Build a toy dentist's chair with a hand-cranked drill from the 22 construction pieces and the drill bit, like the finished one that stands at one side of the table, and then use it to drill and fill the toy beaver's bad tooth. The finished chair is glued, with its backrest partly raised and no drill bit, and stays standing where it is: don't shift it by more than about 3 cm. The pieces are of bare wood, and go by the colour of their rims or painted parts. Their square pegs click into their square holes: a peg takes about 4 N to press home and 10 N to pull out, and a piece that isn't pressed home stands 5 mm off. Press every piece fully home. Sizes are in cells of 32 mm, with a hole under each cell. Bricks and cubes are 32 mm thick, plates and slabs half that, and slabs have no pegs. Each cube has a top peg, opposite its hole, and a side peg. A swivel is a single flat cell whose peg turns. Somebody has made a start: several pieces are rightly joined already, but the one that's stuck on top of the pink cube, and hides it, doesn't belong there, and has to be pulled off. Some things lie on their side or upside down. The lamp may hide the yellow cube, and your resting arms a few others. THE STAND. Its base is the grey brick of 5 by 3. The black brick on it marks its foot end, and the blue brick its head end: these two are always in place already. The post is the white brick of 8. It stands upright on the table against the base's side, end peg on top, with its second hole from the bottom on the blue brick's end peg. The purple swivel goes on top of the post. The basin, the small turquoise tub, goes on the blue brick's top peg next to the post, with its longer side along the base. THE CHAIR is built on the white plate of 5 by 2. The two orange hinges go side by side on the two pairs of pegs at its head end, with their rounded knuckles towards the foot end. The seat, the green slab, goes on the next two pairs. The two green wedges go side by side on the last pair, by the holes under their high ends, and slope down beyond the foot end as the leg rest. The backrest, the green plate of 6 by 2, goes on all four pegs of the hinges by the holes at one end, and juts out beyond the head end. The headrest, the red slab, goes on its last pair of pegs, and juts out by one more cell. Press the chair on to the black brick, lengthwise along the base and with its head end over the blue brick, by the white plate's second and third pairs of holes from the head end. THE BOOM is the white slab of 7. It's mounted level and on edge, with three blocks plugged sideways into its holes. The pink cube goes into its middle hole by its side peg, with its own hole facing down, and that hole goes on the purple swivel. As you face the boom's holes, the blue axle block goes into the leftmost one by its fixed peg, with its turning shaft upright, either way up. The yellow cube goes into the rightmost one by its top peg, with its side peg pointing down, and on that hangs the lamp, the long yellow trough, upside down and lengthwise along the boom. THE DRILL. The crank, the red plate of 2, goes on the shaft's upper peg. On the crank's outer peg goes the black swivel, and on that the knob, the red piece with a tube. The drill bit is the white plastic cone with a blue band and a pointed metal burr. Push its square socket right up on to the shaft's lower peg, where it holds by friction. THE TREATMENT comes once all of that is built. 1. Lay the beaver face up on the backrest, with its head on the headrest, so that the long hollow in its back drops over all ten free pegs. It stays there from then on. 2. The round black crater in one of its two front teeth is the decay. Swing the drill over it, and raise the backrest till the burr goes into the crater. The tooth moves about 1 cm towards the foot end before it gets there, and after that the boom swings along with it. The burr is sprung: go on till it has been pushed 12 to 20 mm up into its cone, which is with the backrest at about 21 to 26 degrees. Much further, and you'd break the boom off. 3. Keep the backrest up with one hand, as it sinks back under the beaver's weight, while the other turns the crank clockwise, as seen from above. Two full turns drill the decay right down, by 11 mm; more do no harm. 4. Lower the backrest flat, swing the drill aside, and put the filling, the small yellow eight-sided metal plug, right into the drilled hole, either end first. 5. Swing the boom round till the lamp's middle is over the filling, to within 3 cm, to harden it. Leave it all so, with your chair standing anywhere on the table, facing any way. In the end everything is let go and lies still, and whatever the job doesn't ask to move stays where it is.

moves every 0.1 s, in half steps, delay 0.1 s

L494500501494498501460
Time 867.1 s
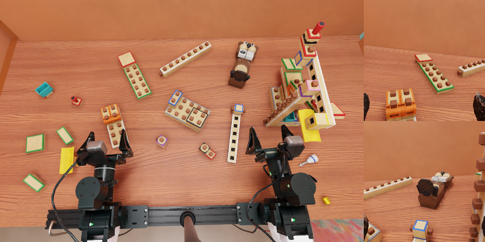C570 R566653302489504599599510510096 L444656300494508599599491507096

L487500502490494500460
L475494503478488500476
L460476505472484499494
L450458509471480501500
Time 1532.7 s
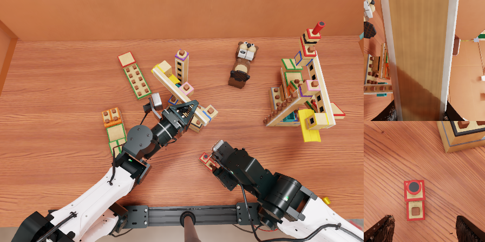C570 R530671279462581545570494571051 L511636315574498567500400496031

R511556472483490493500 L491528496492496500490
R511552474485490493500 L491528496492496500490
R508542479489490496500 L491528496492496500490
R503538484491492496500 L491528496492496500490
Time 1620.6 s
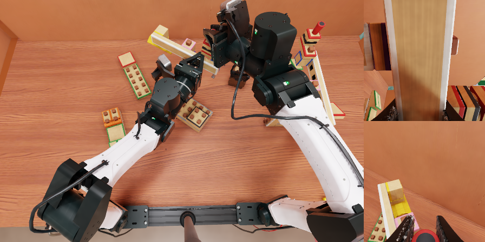C570 R517606351446528579582498557017 L515627349550499586499400499031

R495504495 L500510500
R495504495 L500510500
R495504495 L500510500
R495504495 L500510500
R497504495 L500510500
R497504495 L500510500
R495504495 L500510500
R497504495 L500510500
R495504495 L500510500
R495504495 L500510500
R497504495 L500510500
R497504495 L500510500
R495504495 L500510500
R495504495 L500510500
R495504495 L500510500
R495504495 L500510500
R495504495 L500510500
R497504495 L500510500
R497504495 L500510500
R497504495 L500510500
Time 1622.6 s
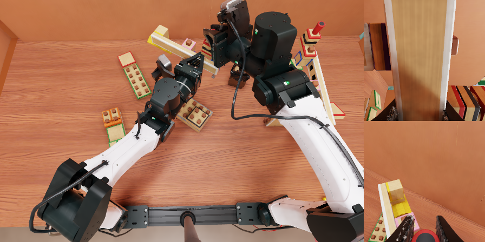C570 R517606351446528579582499557017 L515627349550499586499400499031

R495504495 L500510500
R497504495 L500510500
R497504495 L500510500
R498504500 L500508500
R501504504 L500508500
R503502507 L500506500
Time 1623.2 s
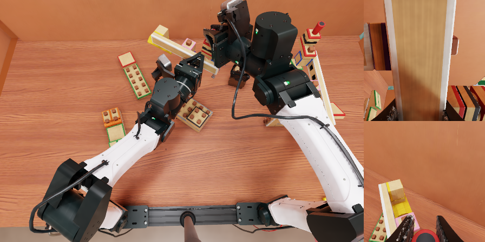C570 R518606351445528579582499558017 L515627348550499586499400499031

R504502509 L500504500
R506502511500502498500 L498504500
R510502514 L498504500
R511502516 L498504500
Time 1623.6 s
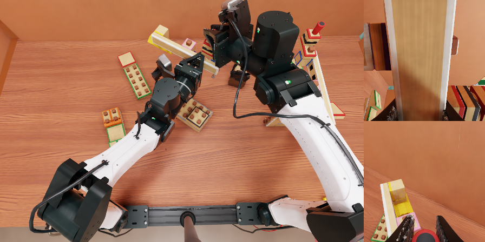C570 R518606351444528578581500559017 L515627348551499586500400499031

R515502517500506498500 L500504500
R517502519500506498500 L500504500
R519502520500508498500 L500504500
R522502522500510498500 L500504500
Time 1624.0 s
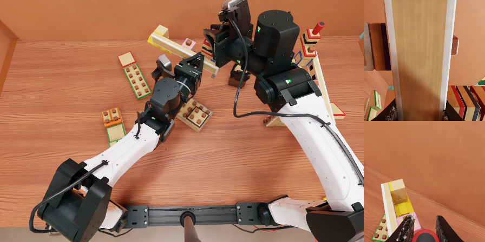C570 R517606351443528577580500560017 L515627349550499586500400499031

R526502523501512496500 L500504500
R530502524503512496500 L500504500
R532502524503514496500 L500504500
R532502524503514496500 L500504500
